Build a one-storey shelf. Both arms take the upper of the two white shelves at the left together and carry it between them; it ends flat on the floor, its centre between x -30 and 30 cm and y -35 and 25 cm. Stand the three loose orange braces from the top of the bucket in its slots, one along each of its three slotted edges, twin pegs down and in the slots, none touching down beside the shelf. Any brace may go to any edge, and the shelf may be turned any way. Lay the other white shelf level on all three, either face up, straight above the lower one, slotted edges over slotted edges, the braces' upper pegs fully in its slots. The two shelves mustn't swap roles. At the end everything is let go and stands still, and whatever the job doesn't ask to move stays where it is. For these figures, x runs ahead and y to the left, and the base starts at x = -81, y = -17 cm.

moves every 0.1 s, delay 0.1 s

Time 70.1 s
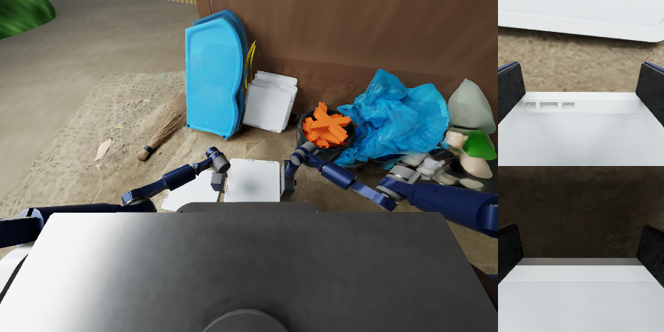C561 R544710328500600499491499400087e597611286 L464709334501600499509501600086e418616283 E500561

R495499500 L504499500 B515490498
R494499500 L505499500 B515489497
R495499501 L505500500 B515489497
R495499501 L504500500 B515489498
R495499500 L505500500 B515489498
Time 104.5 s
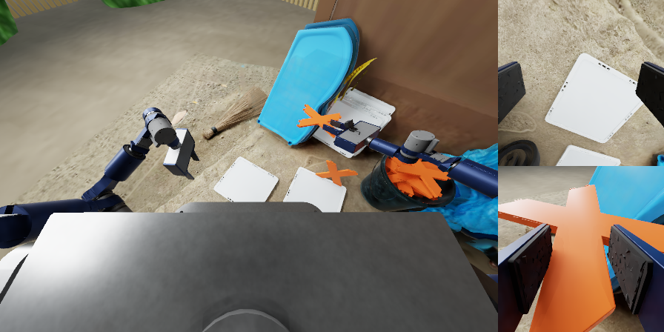C562 R585639381447535577583500556041e656574266 L434658331505600500507499600086e390612283 E500561

hold
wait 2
R500491499
R499482498
R499483498499502498490
R498487498497504497490
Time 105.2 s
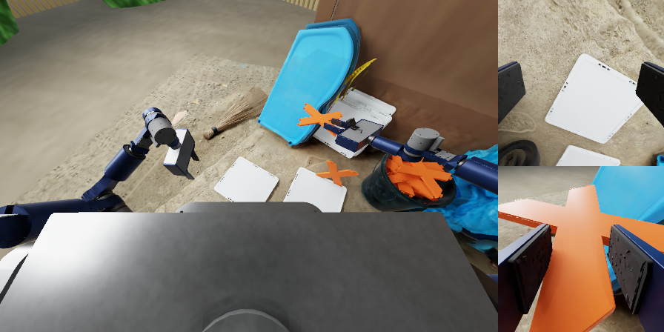C561 R591636382448536578583500556041e662569269 L440658333505600500507499600086e395613285 E500561

R498488498497504496490
R497489498497504496490
R496490497496505495490
R495490495495506494490
R493490493494507492490
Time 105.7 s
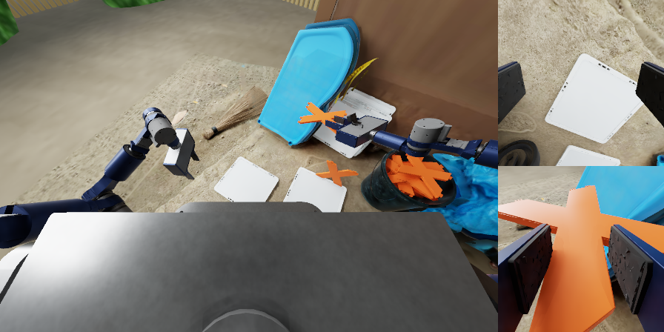C561 R590630380459546579588497547041e660550277 L440658333505600500507499600086e395613285 E500561

R492491491493508491490
R491492489491508490490
R489495488490508489490
R488498486490508487490
R486501483489508485490
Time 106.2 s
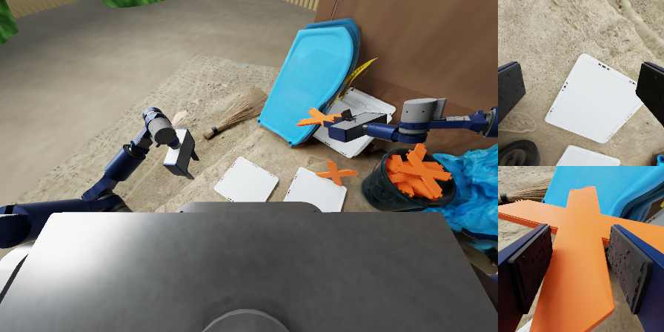C561 R586627374482564575593486534041e646529291 L440658333505600500507499600086e395613285 E500561

R484504479487507483490
R482508477485505481490
R480513474484503479490
R479518471484501477490
R477524471483498477490
